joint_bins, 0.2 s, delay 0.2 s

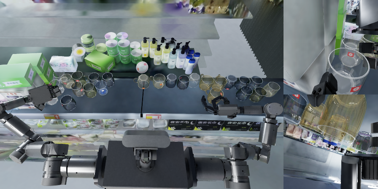R joints -71 46 -74 92 114 -101 21, 468 -478 75, 99 -1 -17, -4 -98 -19, 110, tips -60 -35 151, -96 -160 147, -72 -180 144, -6 -90 63. L joints -105 -30 -143 70 -107 -113 -67, 461 648 106, 42 53 -74, 83 -55 7, 63, tips -57 75 134, -74 155 130, -43 164 129, -11 105 33. Camera -160 7 1013, 57 2 -82, 2 -100 -1

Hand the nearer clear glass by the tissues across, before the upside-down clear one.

120 140 105 183 99 168 167 233 128 128 128 128 128 128 128 128 128 128 128 128 116 134 131 165 120 141 80 68 128 128 128 128 128 128 128 128 128 128 128 128
